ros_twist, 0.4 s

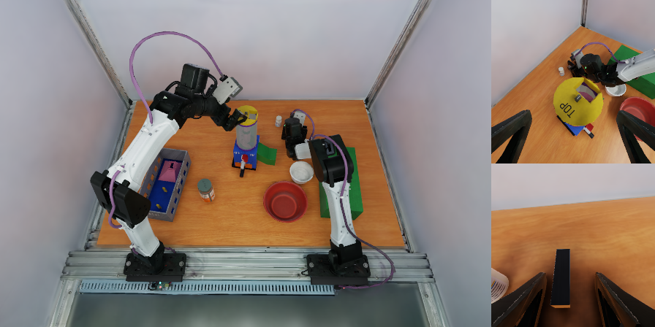R 595 -215 12, 87 -19 -45, -21 -98 0, 49. L 404 35 341, 46 -65 -60, -82 -57 -1, 91. Camera -160 -12 966, 51 2 -86, 1 -100 -1

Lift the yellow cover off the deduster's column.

right_twist: {linear: {x: -0.097, y: 0.003, z: 0.073}, angular: {x: -0.09, y: 0.12, z: 0.05}}
right_gripper: {position: 0.043}
left_twist: {linear: {x: 0.022, y: -0.044, z: -0.049}, angular: {x: 0.00, y: 0.03, z: 0.01}}
left_gripper: {position: 0.092}
